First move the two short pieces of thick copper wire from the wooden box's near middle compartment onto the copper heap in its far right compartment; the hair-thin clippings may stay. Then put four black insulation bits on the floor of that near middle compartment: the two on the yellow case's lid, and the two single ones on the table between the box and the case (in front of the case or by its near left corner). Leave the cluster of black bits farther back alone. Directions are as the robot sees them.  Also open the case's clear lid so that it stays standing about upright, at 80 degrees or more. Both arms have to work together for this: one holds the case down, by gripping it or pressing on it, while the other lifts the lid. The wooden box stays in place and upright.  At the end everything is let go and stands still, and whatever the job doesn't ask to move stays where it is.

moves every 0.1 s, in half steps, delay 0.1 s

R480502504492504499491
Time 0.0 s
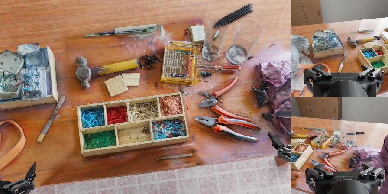C569 R588711313467558575592502539101e605668167 L419707291512554584599498488102e439661143

R457504508482508498491
R426494516476510496480e708390574
R411502510470510493485
R398518501458512492477e747392732
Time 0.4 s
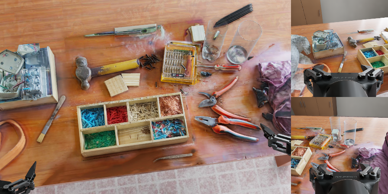C569 R581709318473563572595505531083e621663177 L419707291512554584599498488102e439661143

R384526494451514492484e699448798
R380530490445516487477e635504845
R387532484439516481484e552570854
R397534479436516474477e493578863
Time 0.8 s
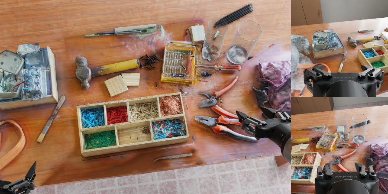C569 R562710321475574562597517520057e642661210 L419707291512554584599498488102e439661143

R401528482434514470484e487474908
R401522482434512468477e469382929
R415526481431516462484e442300927
R434530478428520456477e408282896
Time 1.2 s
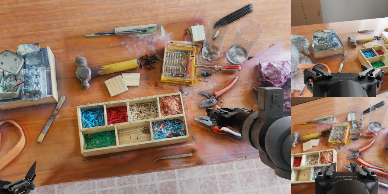C569 R539712321471584545596526513031e639665251 L419707291512554584599498488102e439661143

R449532484428526448484e375272857
R461528491431530444487e351280810
R464520501436532444494e338304753
R451512512456528454500e338356685
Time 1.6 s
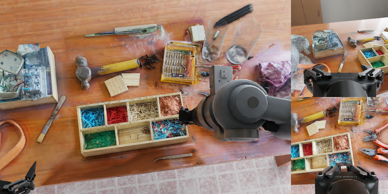C569 R523718311486599509599514496013e623651290 L419707291512554584599498488102e439661143

R428506524480520472500e363436605
R407520504495506492500
R403530486
R415540485
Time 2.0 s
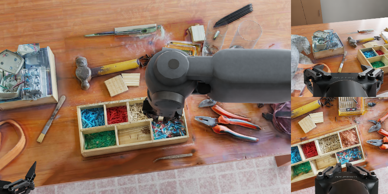C569 R504722312498600502599503488013e597641311 L419707291512554584599498488102e439661143

R431548490
R456546492
R474538496
R490522499
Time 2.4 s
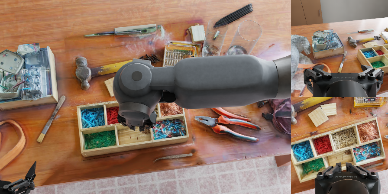C569 R496729311498600502599502488013e587644313 L419707291512554584599498488102e439661143

R498508500
hold
hold
R504526502
R506550503500498500500
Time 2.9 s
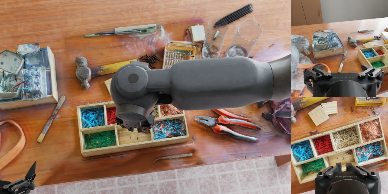C569 R495731312497600502599503488013e586646313 L419707291512554584599498488102e439661143

R508560499
R506556501498496498500
R504546500
R502536498e499530488
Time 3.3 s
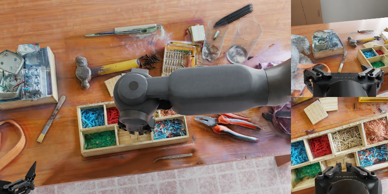C569 R496742312498600501599502490013e585650311 L419707291512554584599498488102e439661143

R502524498e501526490
R498516496
R498512502
R498512500
